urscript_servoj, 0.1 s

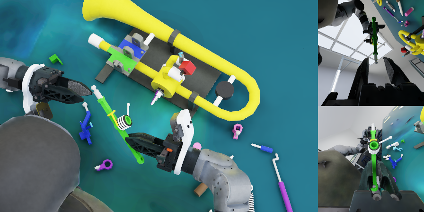R joints -19 -49 2 -20 79 60 51, 189 -40 194, -3 100 -4, 71 0 -70, 10. L joints -20 59 5 -11 88 -59 52, 220 76 226, 8 -99 7, 69 1 -72, 34. Camera 6 -175 949, 33 14 -93, 40 -92 0
servoj([-0.3344, -0.8468, 0.0275, -0.3455, 1.3801, 1.0515, 0.8882]) # right
rq_move(225) # right
servoj([-0.3572, 1.0352, 0.0793, -0.1921, 1.5430, -1.0367, 0.9117]) # left
rq_move(150) # left

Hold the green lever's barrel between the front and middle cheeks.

rq_move(255) # right
servoj([-0.4230, 1.0414, 0.0461, -0.1726, 1.5735, -1.0489, 0.9450]) # left
rq_move(152) # left
